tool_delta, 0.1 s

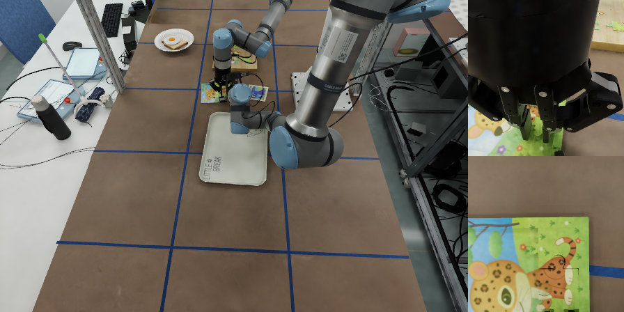R -60 967 1074, 0 100 1, 100 0 5, 20. L -29 965 1041, -16 72 68, 98 1 22, 0. Camera 984, -1 81 59, 100 1 0

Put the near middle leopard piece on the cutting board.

R500500500500500500480 L497500500500499500500
